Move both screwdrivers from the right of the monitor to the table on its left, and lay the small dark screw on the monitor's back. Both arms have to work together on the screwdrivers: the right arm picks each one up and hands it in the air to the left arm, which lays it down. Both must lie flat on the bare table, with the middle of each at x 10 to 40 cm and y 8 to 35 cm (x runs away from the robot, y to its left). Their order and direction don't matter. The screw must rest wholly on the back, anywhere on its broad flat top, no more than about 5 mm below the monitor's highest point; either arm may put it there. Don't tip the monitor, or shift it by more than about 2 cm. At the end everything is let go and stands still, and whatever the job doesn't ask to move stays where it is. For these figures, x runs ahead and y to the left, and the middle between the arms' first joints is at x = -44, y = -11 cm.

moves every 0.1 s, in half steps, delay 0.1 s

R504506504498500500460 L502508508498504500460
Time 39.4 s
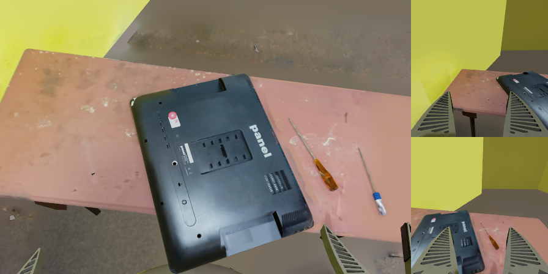C564 R569617266499537593600499502119e552577105 L431618256495538592600501505119e440571095

R508512508496498500460 L503516516496508502460
R513522519492494498460 L510532537490516501460
R517530525490494497469e540570540 L515544551486522501460
R511520523494496500477e536552532 L513528545490518501460
R517526525492494498495 L511526547492518504472
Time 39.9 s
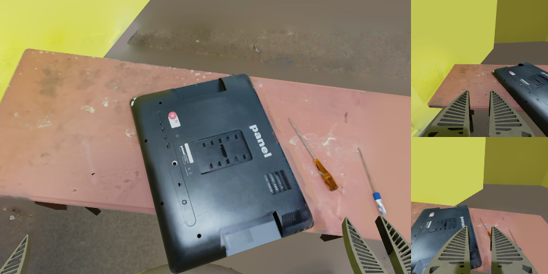C564 R572623269496543590600498505042e557587111 L432626263505547588600502493027e430584105

R526540530486492497500 L513540551488524503488
R522538533488492497500 L511540553488522503500
R522536535488492497500 L509536555488522503500
R526542536486492497500 L511540557486524503500e408526607
R524536535488492497500 L507536552488522503500e414510597
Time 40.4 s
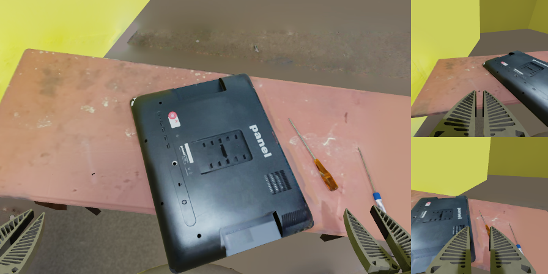C564 R579634276492554583599496512042e569601126 L435638275521557579596501473014e413596126

R522534533488492495500 L505538554488522505500
R524536533484492495500 L511544555486524503500
R522532529486492497500 L505538552488522503500
R524530531482490495500e579512583 L501534550483520509500
R524536531476486495500e593502598 L503534548475518515500
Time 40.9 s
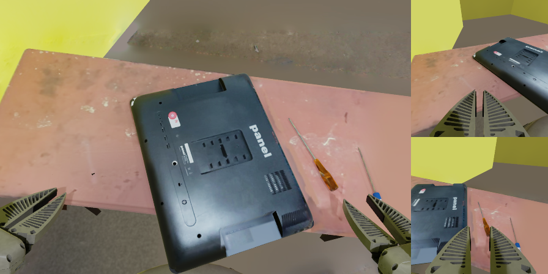C564 R583644282487566574598497520042e584608145 L438649286533568565589499455014e396594153

R534534536477486491500 L497526548473516520500
R534534536476486493500 L491516550473514522500
R528536534476486495500 L489512549473512522500
R532534534476486493500 L483506553475510525500
R521516523486492495500e553466559 L465496546487504521500e468382608
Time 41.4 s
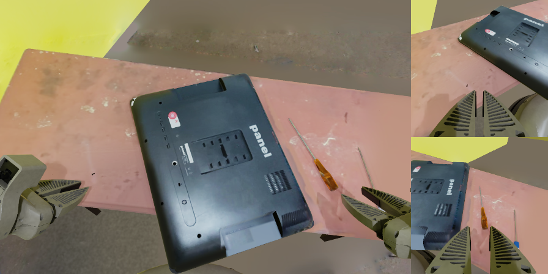C564 R590655288482581555594498533042e603604167 L445661291531587538581497442014e386581187

R523510523488494495500e547462551 L451482557491500520500e488400599
R521520521486492495500 L473492549487504517500
R523516525488492493500 L483486553489504515500
R515504521494496496500 L487474549498502508500
R511500519494496498500e526468530 L496480542498502506500
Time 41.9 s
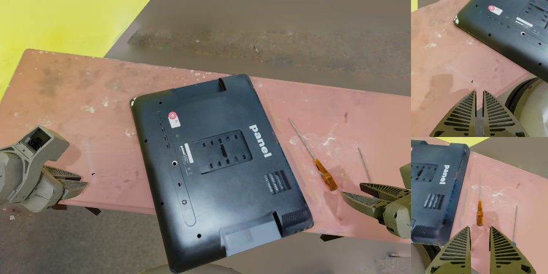C564 R594660292483587546592498538042e612596179 L439662298519595526579501439014e386562211

R507506512494496500500e530464528 L501498524492504508500
R517502517496498496500 L502494526494504508500
R511504513496498498500 L502488528496504504500
R507502512496498500500 L503494518494504504500
R505500510e521470515 L503496516
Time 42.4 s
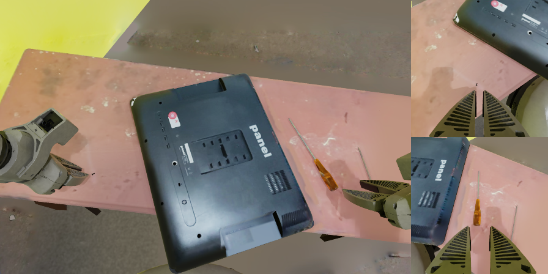C564 R596662293483590540591500541042e617590184 L439664301515597518577500436014e391554222

R503498510498498500500e523466513 L505496516498502504500
R512504509496496496500 L501504510494502506500e524464535
R509502511 L501498514496502504500e522458533
R505494512 L500482528
R502496506e506488502 L501486518
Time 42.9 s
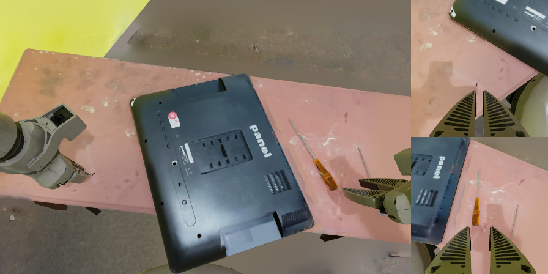C564 R597663295482591537591500543042e620586187 L439664303512598514576500435014e395549228

R500498504e506490502 L502496504
hold
hold
hold
hold
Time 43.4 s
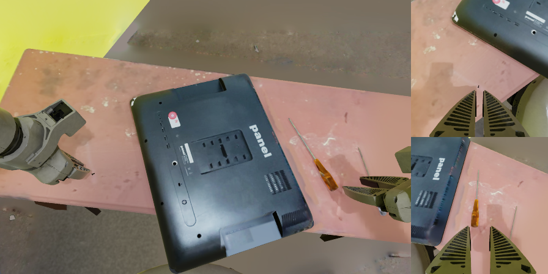C564 R597663295482591538590500543042e620585188 L440664303512598515576500435014e395548229

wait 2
R496504502 L502506504498500502500
R492506506500502500500 L502510506
R481510519500506500500 L506524508494500506500
R472518526500508500500e486512529 L507534512492500508500e551486547
R472518528502506502500e493504526 L511534513492500506500e553482545
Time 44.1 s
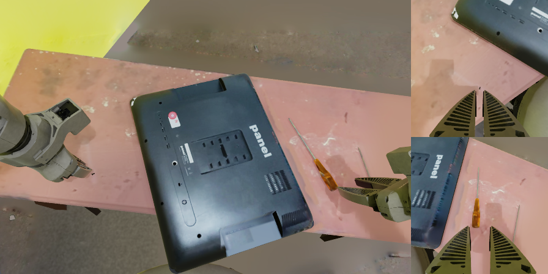C564 R592668296483592536592501540042e618587189 L440670303509599509576499435014e400548233

R486514531504506500500 L508518529498500504500
R489518521 L507520514
R489520513e502494508 L504522504
R499510512e512482505 L500518498e514492509
R507502512 L500518496e513490511
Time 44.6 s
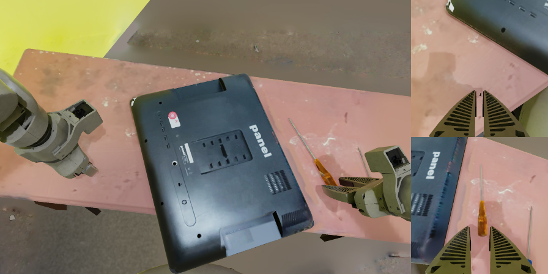C564 R590674299484591538593501538042e617588192 L441676305507599507576499435014e407547239

R503506510 L499506512
R502506506 L500504508
R500504508e508486504 L500506500
R500504506e510484505 L500506498
R507498510 L498508498e510488507
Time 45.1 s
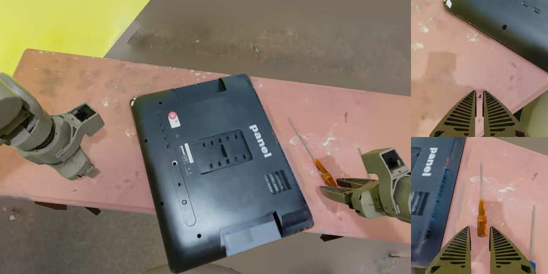C564 R590676299484591538593501538042e618587192 L441677307507599509576500435014e409546240

R504500508 L498508498e512486509
R500502506 L497498510
R500502508 L498502506
R500502506 L498506500
R500498506 L498506498
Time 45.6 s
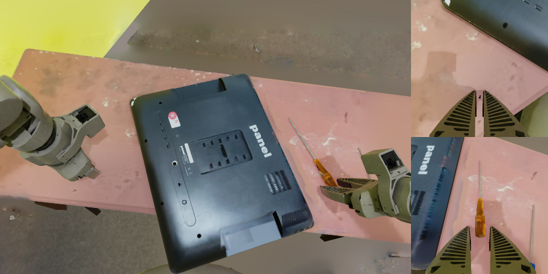C564 R590678299484591538593500537042e619586192 L441678307507599509576500435014e410544241

R500498506 L498504498
R500498506 L498504498e506496504
R500498506e504492504 L498504498
R500498506e504492504
R500496506 L498504498
